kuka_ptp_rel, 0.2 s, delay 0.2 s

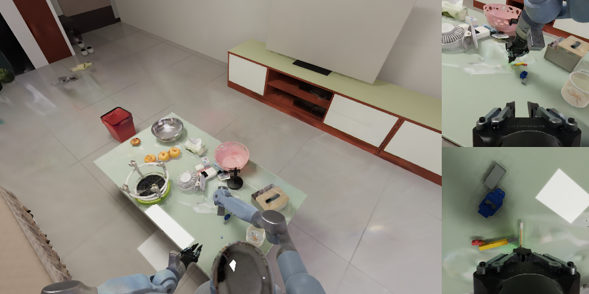R joints 6 92 -64 35 -53 24 -46, 680 15 10, 39 0 -92, 14 99 6, 1. L joints 1 -11 84 -133 -74 -11 -31, 361 144 174, 70 -42 -58, -38 -90 19, 22. Camera -103 45 1387, 69 -3 -73, -5 -100 -1

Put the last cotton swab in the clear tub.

R: PTP_REL {A1 1.44, A2 -8.91, A3 1.27, A4 15.43, A5 3.44, A6 -2.29, A7 -7.73}
R: GRIP(0.0)
L: GRIP(22.5)
